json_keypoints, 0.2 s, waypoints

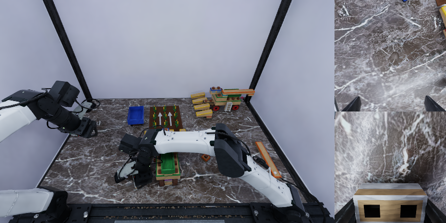R 125 136 23, -13 30 -95, 93 37 -1, 63. L 240 334 200, 39 -10 -92, -26 -96 0, 75. Camera -179 3 660, 76 1 -65, 0 -100 -1
{"right": {"points": [140.8, 99.8, 136.6, 86.7, 120.1, 23.5, 163.7, 151.1, 22.7]}, "left": {"points": [193.2, 345.9, 310.0, 227.3, 287.6, 199.9, 252.3, 379.5, 200.2]}}

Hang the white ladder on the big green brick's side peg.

{"right": {"points": [144.9, 89.5, 233.4, 111.3, 129.5, 123.4, 150.9, 143.5, 124.4]}, "left": {"points": [193.4, 346.0, 311.5, 228.1, 286.5, 202.2, 253.3, 379.1, 201.9]}}
